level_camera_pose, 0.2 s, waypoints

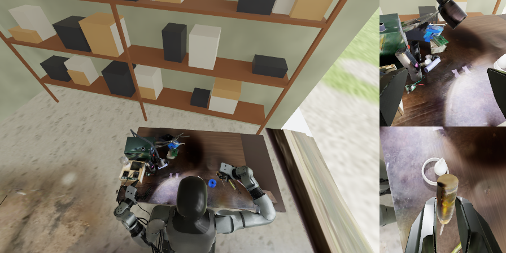R 206 877 346, -59 77 23, 30 -5 95, 16. L -233 896 287, 43 26 86, 90 -3 -44, 82. Camera 1121, 2 78 63, 100 -3 0
R551719336441577523530495595016 L442724322543526586590497456082

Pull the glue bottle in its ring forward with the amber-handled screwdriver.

R550731334472595513526495596000
